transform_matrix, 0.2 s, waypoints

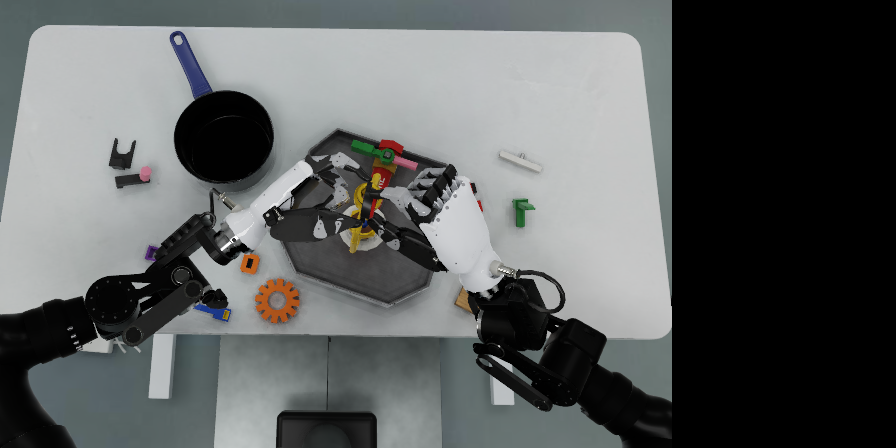R 370 -46 330, 12 99 0, 33 -4 94, 35, tips -54 109 197, -55 180 186, -64 128 153, -84 130 144, -104 131 134. L 375 -33 331, -26 -81 53, 97 -21 15, 45, tips 39 120 193, 42 188 193, 56 131 159, 76 135 150, 96 137 141. Camera 181 -6 993, 24 0 -97, 2 -100 0
right matrix: -0.937 0.327 0.121 0.370 0.113 -0.041 0.993 -0.046 0.330 0.944 0.002 0.330; gripper: 0.035; thumb: -0.054 0.109 0.197; index: -0.055 0.180 0.186; middle: -0.064 0.128 0.153; ring: -0.084 0.130 0.144; little: -0.104 0.131 0.134
left matrix: 0.017 0.966 -0.257 0.375 -0.548 -0.206 -0.811 -0.033 -0.837 0.154 0.526 0.331; gripper: 0.045; thumb: 0.039 0.120 0.193; index: 0.042 0.188 0.193; middle: 0.056 0.131 0.159; ring: 0.076 0.135 0.150; little: 0.096 0.137 0.141

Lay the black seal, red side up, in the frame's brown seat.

right matrix: -0.937 0.328 0.120 0.370 0.113 -0.040 0.993 -0.046 0.330 0.944 0.000 0.330; gripper: 0.000; thumb: -0.053 0.109 0.197
left matrix: 0.008 0.968 -0.249 0.375 -0.549 -0.204 -0.811 -0.040 -0.836 0.143 0.530 0.326; gripper: 0.050; thumb: 0.039 0.121 0.193; index: 0.043 0.187 0.193
